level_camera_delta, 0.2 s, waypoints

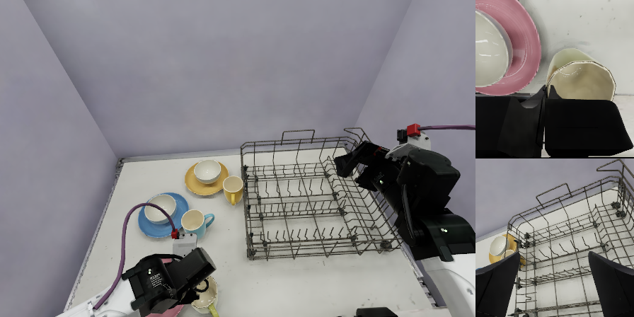R 289 443 390, -2 23 97, 92 38 -7, 88. L -157 693 163, -4 91 41, 100 1 8, 3. Camera 812, -2 73 69, 100 3 0

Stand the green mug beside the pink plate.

R500500500 L502510499500500499497
